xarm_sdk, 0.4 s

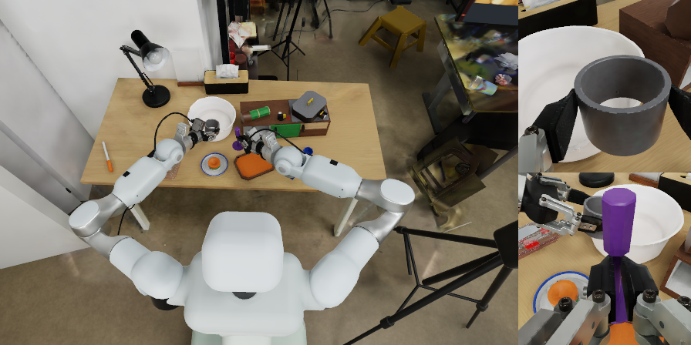R 607 57 217, 64 63 -43, 70 -71 -1, 9. L 714 184 146, 78 -42 -46, -46 -89 1, 66. Camera -146 -24 1243, 50 -1 -87, 2 -100 2
right.set_servo_cartesian([607.0, 57.3, 216.7, -179.2, -64.4, 43.8])
right.set_gripper_position(82)
left.set_servo_cartesian([714.4, 183.5, 145.8, 178.6, -62.5, -26.4])
left.set_gripper_position(569)

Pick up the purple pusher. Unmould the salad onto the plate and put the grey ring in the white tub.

right.set_servo_cartesian([607.4, 58.6, 220.5, -179.5, -64.8, 44.1])
right.set_gripper_position(0)
left.set_servo_cartesian([837.7, 201.2, 145.8, 179.7, -55.8, -24.7])
left.set_gripper_position(475)
